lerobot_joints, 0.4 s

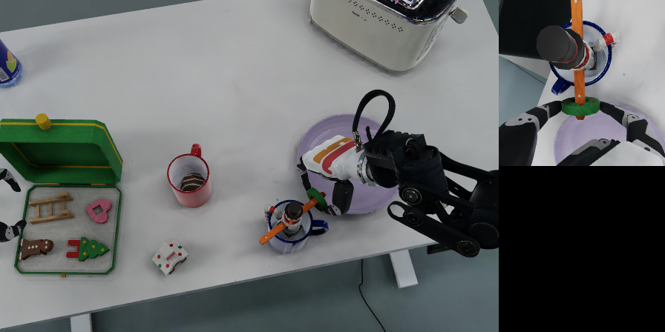R joints 63 -39 20 91 -73 34 -26, 405 -151 104, -28 20 -94, 89 42 -18, 41, tips -8 100 205, -9 163 210, -16 119 145, -37 124 145, -55 128 144. L joints -46 55 -24 -72 84 -8 -2, 478 342 103, 0 -38 -93, 100 -1 0, 54, tips -16 108 186, -13 188 188, 1 134 131, 21 141 129, 39 150 128. Camera 148 9 948, 37 -7 -93, -18 -98 0
{"right_j1.pos": 62.7, "right_j2.pos": -39.4, "right_j3.pos": 20.0, "right_j4.pos": 90.8, "right_j5.pos": -72.9, "right_j6.pos": 34.1, "right_j7.pos": -26.5, "right_grip.pos": 39, "right_thumb_x.pos": -7.5, "right_thumb_y.pos": 99.7, "right_thumb_z.pos": 204.9, "right_index_x.pos": -8.9, "right_index_y.pos": 163.4, "right_index_z.pos": 210.0, "right_middle_x.pos": -16.1, "right_middle_y.pos": 118.9, "right_middle_z.pos": 144.7, "right_ring_x.pos": -36.5, "right_ring_y.pos": 123.5, "right_ring_z.pos": 144.8, "right_little_x.pos": -54.9, "right_little_y.pos": 128.1, "right_little_z.pos": 144.2, "left_j1.pos": -46.4, "left_j2.pos": 55.0, "left_j3.pos": -24.3, "left_j4.pos": -72.1, "left_j5.pos": 84.1, "left_j6.pos": -8.3, "left_j7.pos": -2.1, "left_grip.pos": 57, "left_thumb_x.pos": -16.1, "left_thumb_y.pos": 107.7, "left_thumb_z.pos": 185.6, "left_index_x.pos": -12.7, "left_index_y.pos": 187.7, "left_index_z.pos": 187.7, "left_middle_x.pos": 1.2, "left_middle_y.pos": 134.2, "left_middle_z.pos": 131.1, "left_ring_x.pos": 20.7, "left_ring_y.pos": 141.0, "left_ring_z.pos": 129.5, "left_little_x.pos": 38.6, "left_little_y.pos": 149.8, "left_little_z.pos": 128.2}

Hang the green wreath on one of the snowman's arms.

{"right_j1.pos": 62.7, "right_j2.pos": -39.2, "right_j3.pos": 20.1, "right_j4.pos": 91.2, "right_j5.pos": -72.6, "right_j6.pos": 33.9, "right_j7.pos": -27.0, "right_grip.pos": 43, "right_thumb_x.pos": -7.5, "right_thumb_y.pos": 99.4, "right_thumb_z.pos": 204.9, "right_index_x.pos": -8.9, "right_index_y.pos": 163.6, "right_index_z.pos": 210.1, "right_middle_x.pos": -16.1, "right_middle_y.pos": 119.0, "right_middle_z.pos": 144.5, "right_ring_x.pos": -36.5, "right_ring_y.pos": 123.5, "right_ring_z.pos": 144.8, "right_little_x.pos": -54.9, "right_little_y.pos": 128.1, "right_little_z.pos": 144.2, "left_j1.pos": -46.4, "left_j2.pos": 55.0, "left_j3.pos": -24.3, "left_j4.pos": -72.1, "left_j5.pos": 84.1, "left_j6.pos": -8.3, "left_j7.pos": -2.1, "left_grip.pos": 64, "left_thumb_x.pos": -16.1, "left_thumb_y.pos": 108.3, "left_thumb_z.pos": 185.6, "left_index_x.pos": -12.6, "left_index_y.pos": 187.2, "left_index_z.pos": 187.6, "left_middle_x.pos": 1.2, "left_middle_y.pos": 134.2, "left_middle_z.pos": 131.1, "left_ring_x.pos": 20.7, "left_ring_y.pos": 141.0, "left_ring_z.pos": 129.4, "left_little_x.pos": 38.5, "left_little_y.pos": 149.8, "left_little_z.pos": 128.2}
